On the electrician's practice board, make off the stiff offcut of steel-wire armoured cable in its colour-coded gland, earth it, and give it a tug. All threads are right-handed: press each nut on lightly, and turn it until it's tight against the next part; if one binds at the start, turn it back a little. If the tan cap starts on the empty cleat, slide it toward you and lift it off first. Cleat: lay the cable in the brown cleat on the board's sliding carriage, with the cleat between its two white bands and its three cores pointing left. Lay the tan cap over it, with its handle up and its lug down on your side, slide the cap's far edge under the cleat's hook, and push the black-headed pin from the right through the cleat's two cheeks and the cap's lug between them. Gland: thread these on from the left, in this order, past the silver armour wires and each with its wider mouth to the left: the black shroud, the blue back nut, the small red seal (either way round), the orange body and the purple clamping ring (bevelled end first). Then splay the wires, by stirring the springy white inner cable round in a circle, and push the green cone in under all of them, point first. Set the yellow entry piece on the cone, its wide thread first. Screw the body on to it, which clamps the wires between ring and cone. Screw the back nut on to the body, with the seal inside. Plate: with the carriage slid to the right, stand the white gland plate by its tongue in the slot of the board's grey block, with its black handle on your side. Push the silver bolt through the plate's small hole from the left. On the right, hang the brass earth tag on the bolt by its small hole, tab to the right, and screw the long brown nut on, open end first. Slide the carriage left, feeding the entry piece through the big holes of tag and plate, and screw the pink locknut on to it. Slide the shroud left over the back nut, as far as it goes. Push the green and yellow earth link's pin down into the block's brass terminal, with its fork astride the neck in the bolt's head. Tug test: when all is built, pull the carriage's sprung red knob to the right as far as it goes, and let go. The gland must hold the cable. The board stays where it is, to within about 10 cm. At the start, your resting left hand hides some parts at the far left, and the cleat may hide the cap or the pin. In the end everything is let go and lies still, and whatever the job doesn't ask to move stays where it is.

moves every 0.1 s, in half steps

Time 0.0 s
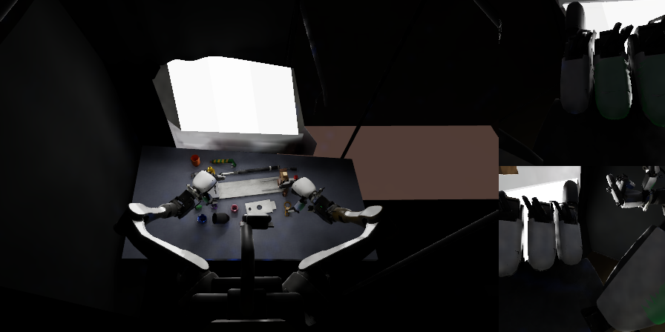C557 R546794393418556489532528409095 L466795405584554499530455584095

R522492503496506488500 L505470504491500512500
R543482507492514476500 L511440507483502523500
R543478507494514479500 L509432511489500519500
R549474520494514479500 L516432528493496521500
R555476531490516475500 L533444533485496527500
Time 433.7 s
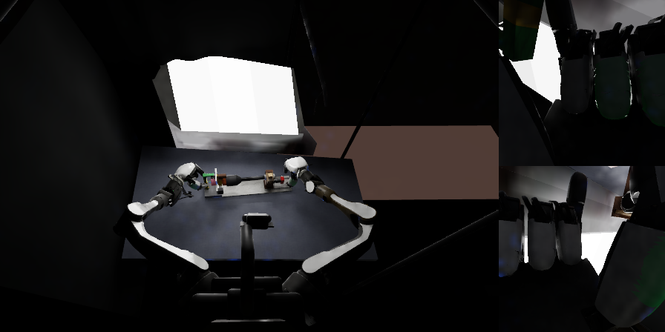C557 R550804428442581502510510401051 L446797417595529514487497599036

R478530502 L435486495
R470534498 L429486497502498506500
R478524497 L452492497
R484516499 L462490497
R488512501 L469486496
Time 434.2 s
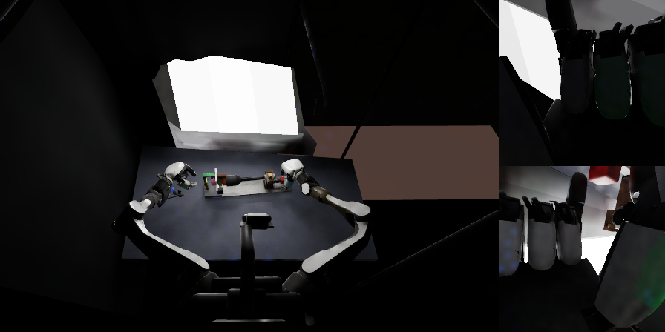C557 R546809428442582502511510401051 L435793417594530515486497599036

R491512502 L469488496
R492510499 L469486499
R492508499 L474488500
R492508499 L480492498
R494508499 L483494498
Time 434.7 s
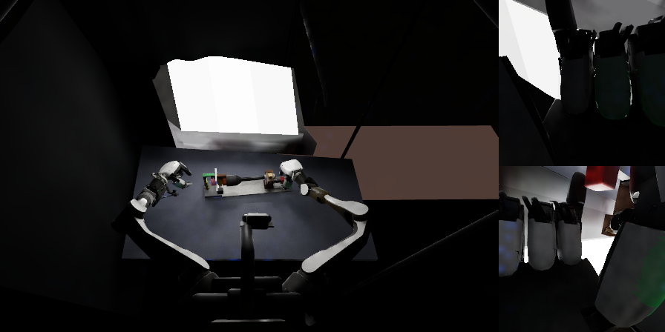C557 R545811428442581502511510401051 L430791416594530515486496599036

R494508499 L483494498
R494506499 L483494498
R494506499 L486494498
R494504499 L492498499
R497504500
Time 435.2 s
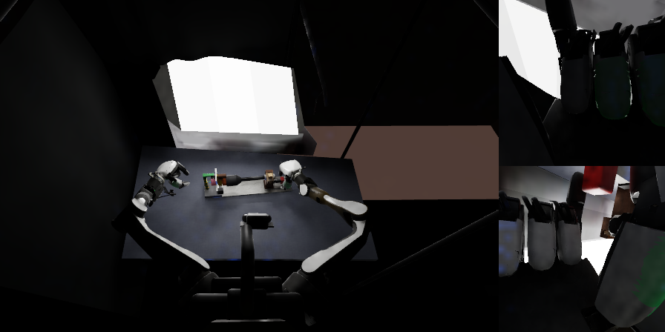C557 R544812428442582502511510401051 L427790416594531515486496599036

hold
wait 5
R501500502500500500487
R500500503500500500487
R500500503500500500460
R498498501500500500461
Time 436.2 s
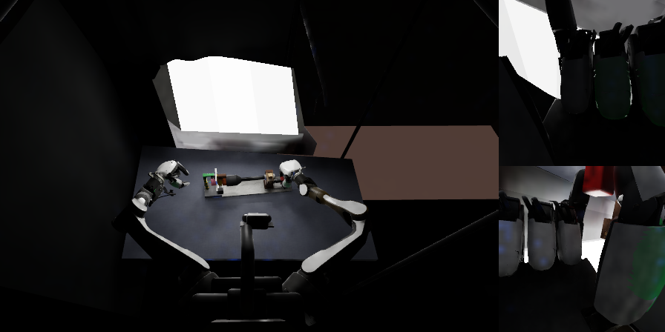C557 R544812428442581502511510401029 L427790416594531515486496599036

R500498500500500500473
R500498500500500500483
R500498500501500502483
R500500500501500502483
hold
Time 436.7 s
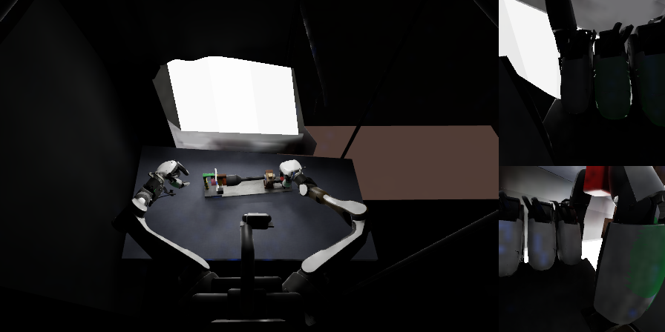C557 R544812428442581502511510401022 L427790416594531515486496599036

hold
hold
hold
R506500501
R514500502
R517500502
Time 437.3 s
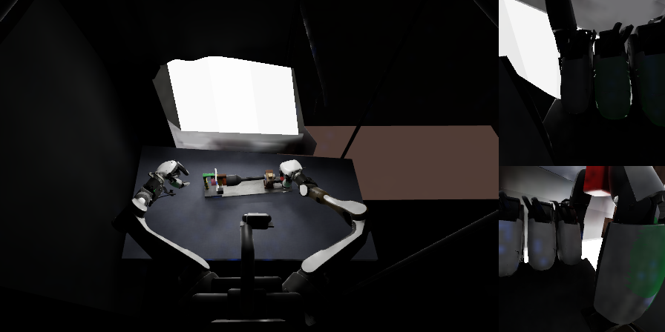C557 R544812428441581502511511401022 L427790416594531515486496599036

R520500502
R524498504
R526500505
R524498504
R526498505
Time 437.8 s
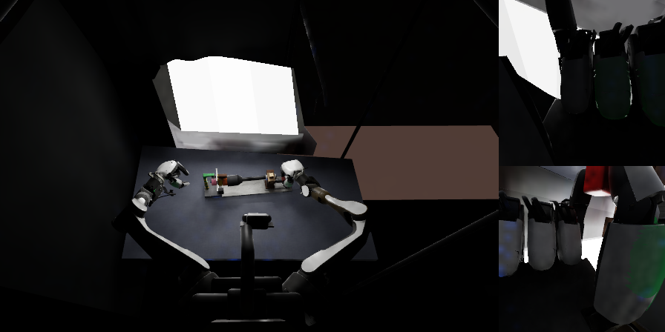C557 R546812429440580502511511401022 L427790416594531515486496599036

R529498505
R529498505
R524498504
R519500505
R519498505
